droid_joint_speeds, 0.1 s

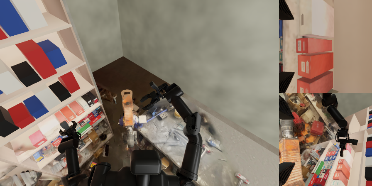R joints 68 -161 -82 -50 -72 27 87, 519 35 369, -33 77 -55, 94 24 -23, 89. L joints 3 38 38 -99 55 44 38, 427 747 90, 54 70 -47, 79 -61 0, 103. Camera -62 17 1206, 65 4 -76, 7 -100 1

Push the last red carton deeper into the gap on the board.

done
